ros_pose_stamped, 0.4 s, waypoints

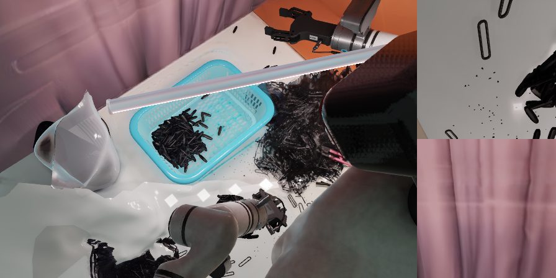R 424 -317 147, 93 26 -26, 27 -96 -2, 62. L 125 -43 22, -9 -58 -81, 99 -17 1, 13. Camera 68 206 789, 33 -28 -90, -66 -76 0
right_pose: {position: {x: 0.4238, y: -0.3166, z: 0.1467}, orientation: {x: -0.787, y: -0.102, z: -0.602, w: 0.088}}
right_gripper: {position: 0.0620}
left_pose: {position: {x: 0.1251, y: -0.0430, z: 0.0224}, orientation: {x: 0.728, y: 0.613, z: -0.232, w: 0.200}}
left_gripper: {position: 0.0133}

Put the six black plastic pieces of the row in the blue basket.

left_pose: {position: {x: 0.1249, y: -0.0420, z: 0.0138}, orientation: {x: 0.729, y: 0.612, z: -0.227, w: 0.204}}
left_gripper: {position: 0.0125}
